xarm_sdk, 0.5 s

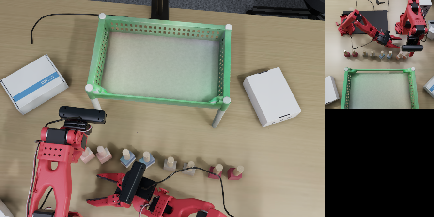R 120 146 35, 33 88 -34, 94 -34 4, 53. L 185 185 107, 9 0 -100, -99 6 -9, 42. Camera 4 7 831, 36 1 -93, 6 -100 2
right.set_servo_cartesian([120.3, 146.4, 34.9, 172.7, -70.0, 77.2])
right.set_gripper_position(389)
left.set_servo_cartesian([184.5, 185.2, 107.3, -174.7, 0.5, -93.3])
left.set_gripper_position(305)

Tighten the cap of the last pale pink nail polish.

right.set_servo_cartesian([120.3, 146.4, 35.0, 172.7, -70.2, 77.2])
right.set_gripper_position(400)
left.set_servo_cartesian([190.7, 185.5, 66.8, -179.4, 0.3, -93.1])
left.set_gripper_position(306)
